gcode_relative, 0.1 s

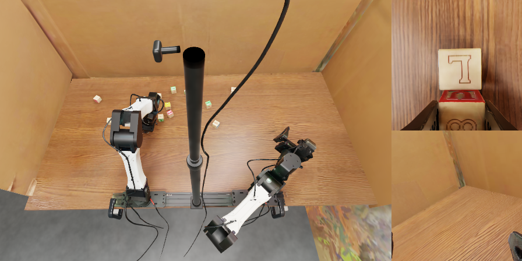R 197 -404 239, 83 -55 -4, -53 -78 -32, 97. L 364 282 33, 0 38 -93, 100 -2 -1, 29. Camera -172 -8 989, 48 2 -88, -1 -100 -2

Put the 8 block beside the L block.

T2 G91 G1 X-0.6 Y-0.3 Z-0.2 A0.0 B0.0 C0.0 S18.2
